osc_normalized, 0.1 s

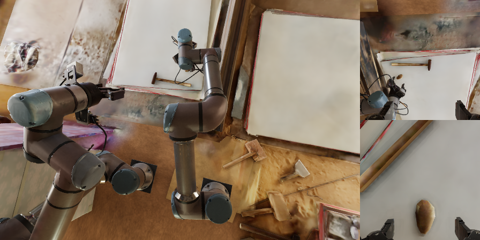R 770 109 72, 0 0 -100, 73 69 0, 88. L 374 283 564, 52 -1 -86, 0 100 -1, 88. Camera 213 -87 1136, 16 15 -98, 23 -97 -11

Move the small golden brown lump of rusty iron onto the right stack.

[0.000, 0.000, -0.018, 0.000, -0.003, -0.014, -0.51, 0.000, 0.000, 0.000, 0.000, 0.000, 0.000, -1.00]
